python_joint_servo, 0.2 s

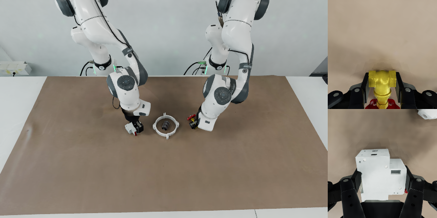R joints 12 18 13 -117 -6 136 -96, 538 -150 18, 0 1 -100, 81 59 0, 66. L joints -14 20 -9 -111 -7 123 -44, 533 183 18, -19 -10 -98, 47 -88 0, 39. Camera 1036 -32 885, -58 4 -82, 3 100 2
right.servo_j([0.216, 0.316, 0.227, -2.042, -0.109, 2.379, -1.676])
right.gripper.move(0.066)
left.servo_j([-0.250, 0.348, -0.165, -1.939, -0.129, 2.147, -0.765])
left.gripper.move(0.039)

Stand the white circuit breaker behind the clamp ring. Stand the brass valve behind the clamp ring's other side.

right.servo_j([0.215, 0.313, 0.227, -2.047, -0.108, 2.381, -1.677])
right.gripper.move(0.088)
left.servo_j([-0.250, 0.351, -0.164, -1.941, -0.130, 2.152, -0.766])
left.gripper.move(0.063)
